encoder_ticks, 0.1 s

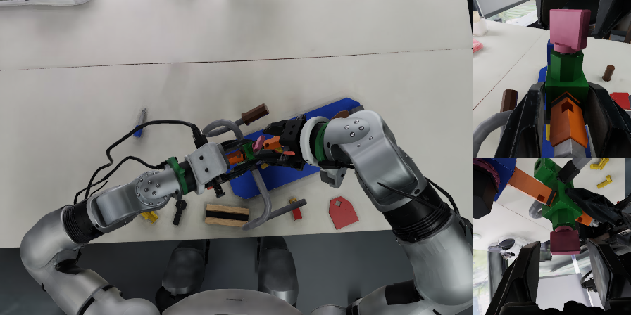R joints -136 -65 103 10 -81 -54 -51, 287 -39 268, 11 66 -75, -91 36 18, 35. L joints -59 65 -42 -32 -82 27 -2, 281 -19 219, 40 -88 -25, -91 -42 0, 26. Camera 176 -7 862, 15 2 -99, 3 -100 -1
503,1307,3218,2158,1128,1437,1473,35,1371,2783,1574,1688,1120,2351,2028,26

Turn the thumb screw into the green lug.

511,1311,3215,2149,1138,1446,1487,36,1371,2783,1574,1688,1120,2351,2028,0
